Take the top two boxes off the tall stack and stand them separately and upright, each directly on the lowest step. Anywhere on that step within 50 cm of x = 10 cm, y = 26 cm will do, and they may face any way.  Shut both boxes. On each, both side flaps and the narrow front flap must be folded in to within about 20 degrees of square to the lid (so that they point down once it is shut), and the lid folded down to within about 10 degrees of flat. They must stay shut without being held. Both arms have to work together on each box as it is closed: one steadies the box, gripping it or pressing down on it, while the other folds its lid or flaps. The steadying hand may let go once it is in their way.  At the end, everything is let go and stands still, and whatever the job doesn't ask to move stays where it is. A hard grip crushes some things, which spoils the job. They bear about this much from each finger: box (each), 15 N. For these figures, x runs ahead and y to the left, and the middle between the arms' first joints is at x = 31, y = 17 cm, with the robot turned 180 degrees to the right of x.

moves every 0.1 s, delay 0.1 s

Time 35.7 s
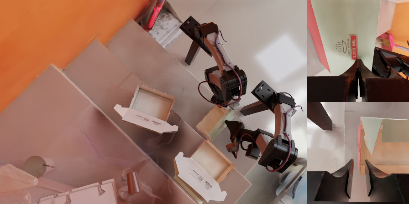C583 R600915300549565443433486427023 L599896278422556526457420542000

R500498498
R498484497
R495470498
R491457502
R490448500496500499500
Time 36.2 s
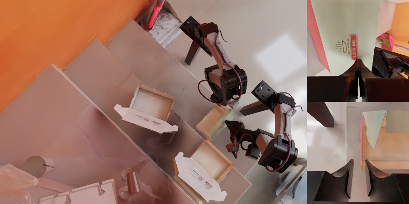C583 R599913303548568444433488427024 L599896278422556526457420542000

R490452499495499498500
R490456502497498498500 L496504504497500497500
R491455503498497498500 L491507509495500494500
R493456501497496498500 L489509510493500493500
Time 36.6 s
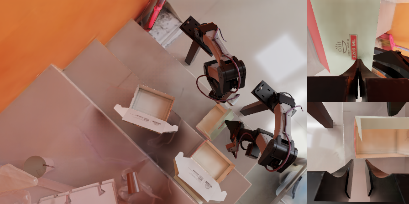C583 R594899304547567442431487429024 L599896279422557526456421543000

R494454499497495498500 L487512504491499492500
R494456500499495499500 L485515496488496492500
R494459501501495499500 L484516492487496492500
R494460502502498499505 L485516492487496492500
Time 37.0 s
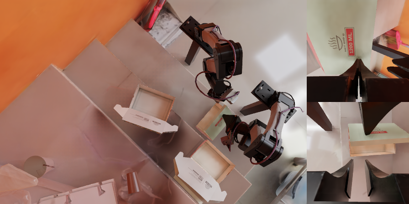C583 R590885302547564439430484430024 L596899286429565527451426547000

R493463504504501498505 L485517490487495492500
R493467508505502498500 L486516490487494493500
R492466507505506497500 L488517491487495493500
R491465506506510496500 L488517489486495493500
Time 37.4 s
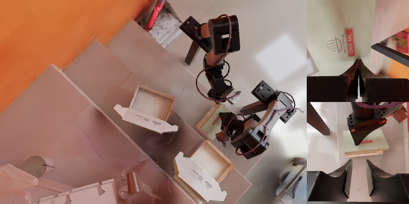C583 R588871300546562436428483432028 L593904289435572522446435553000

R491467504506512496500 L489515487487495494500
R489463499505515496500 L488515486487495494500
R487460494504517496500 L487516484487495495500
R487459491503517496500 L486515484487496496500
